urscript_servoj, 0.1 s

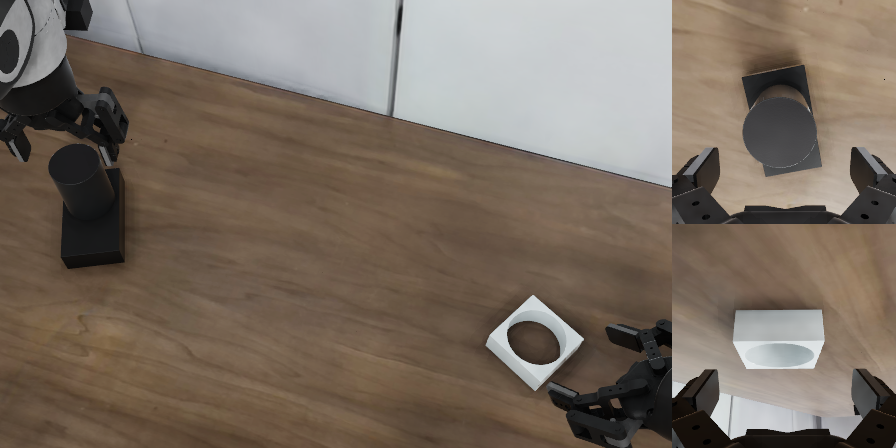R joints 26 5 -35 -148 86 132 -8, 473 -205 69, 38 66 -64, -87 50 0, 85. L joints 18 2 -5 -131 0 133 -47, 507 368 134, 0 0 -100, 25 -97 0, 85. Camera 110 -61 833, 49 16 -86, 31 -95 0
servoj([0.4462, 0.0804, -0.6084, -2.5877, 1.5077, 2.2983, -0.1330]) # right
rq_move(0) # right
servoj([0.3168, 0.0419, -0.0876, -2.2828, 0.0059, 2.3234, -0.8168]) # left
rq_move(0) # left

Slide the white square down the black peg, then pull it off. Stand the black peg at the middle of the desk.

servoj([0.4457, 0.1148, -0.6038, -2.5694, 1.5328, 2.2839, -0.1501]) # right
servoj([0.3149, 0.0618, -0.0833, -2.2694, 0.0078, 2.3296, -0.9650]) # left
